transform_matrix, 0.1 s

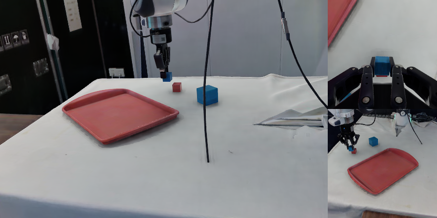R 573 -305 67, 0 0 -100, 1 -100 0, 29. Camera 245 758 382, 29 -88 -38, -96 -27 -10
matrix: 1.000 0.015 0.000 0.573 0.015 -1.000 0.003 -0.305 0.000 -0.003 -1.000 0.067; gripper: 0.029

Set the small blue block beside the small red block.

matrix: 1.000 0.013 0.001 0.573 0.013 -1.000 0.004 -0.305 0.001 -0.004 -1.000 0.065; gripper: 0.000
